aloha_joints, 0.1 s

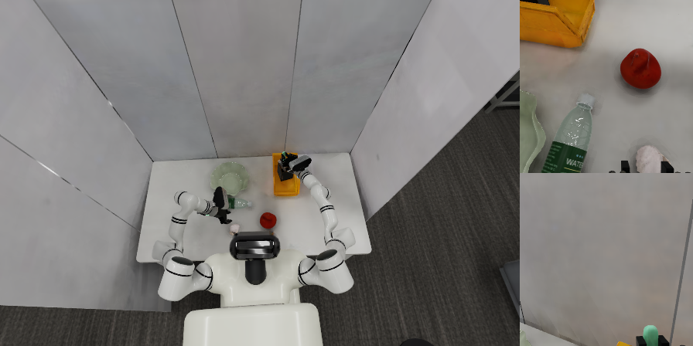R joints 33 110 -88 -58 -109 -25 131, 610 -164 198, 84 40 -38, 44 -90 2, 15. L joints -27 -108 86 96 127 103 -127, 315 133 133, 7 -41 -91, -99 -17 0, 37. Camera -120 -20 1400, 47 -1 -88, -4 -100 -1
[-0.479, -1.880, 1.495, 1.673, 2.221, 1.794, -2.223, 0.63, 0.569, 1.915, -1.532, -1.015, -1.900, -0.439, 2.280, 0.25]

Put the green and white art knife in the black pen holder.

[-0.479, -1.880, 1.495, 1.673, 2.221, 1.794, -2.223, 0.61, 0.576, 1.942, -1.522, -0.945, -1.780, -0.409, 2.139, 0.00]
